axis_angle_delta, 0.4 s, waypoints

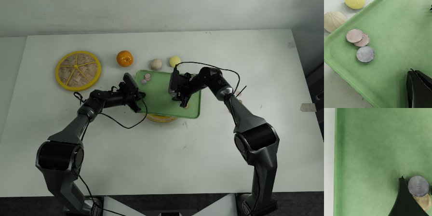R 431 -38 83, 9 49 -87, 98 -18 0, 33. L 433 104 81, 38 -65 -66, -86 -51 0, 0. Camera 55 14 912, 36 1 -93, -2 -100 -2

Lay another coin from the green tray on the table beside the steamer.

right position: 0.0 0.1 -0.4; rotation: 0.05 0.55 -0.83 0.5; gripper: 2.4
left position: 0.0 0.0 0.0; rotation: -0.53 0.37 -0.76 0.2
